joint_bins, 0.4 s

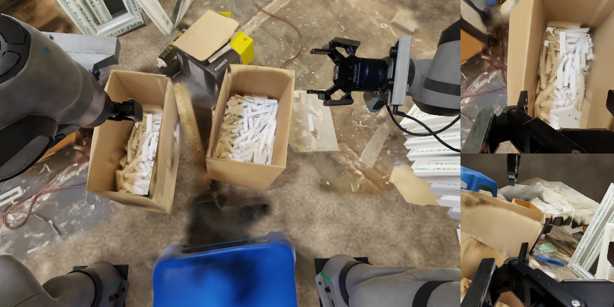R joints 7 0 -20 -133 85 83 22, 491 -214 399, 7 100 2, 90 -8 42, 88. L joints -46 -37 11 -137 23 109 138, 382 226 402, 29 12 -95, 2 -99 -12, 87. Camera 127 -17 907, 31 -2 -95, -3 -100 1

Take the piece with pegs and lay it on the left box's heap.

128 128 128 128 128 128 128 255 130 128 127 128 127 129 128 254
